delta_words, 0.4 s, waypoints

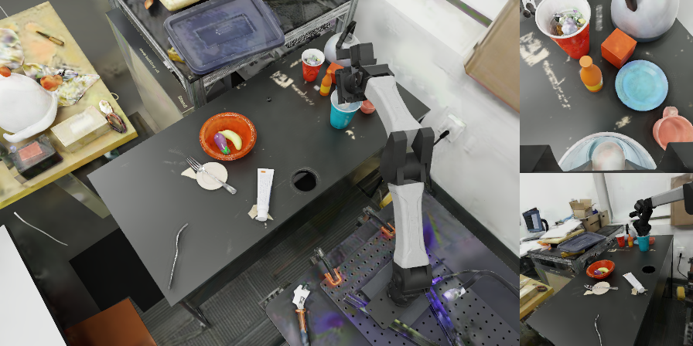R 277 973 758, -9 83 55, 99 0 16, 35. Camera 1071, 1 89 46, 100 -1 0

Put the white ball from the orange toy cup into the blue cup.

R up 1 tipaway 1 open 14
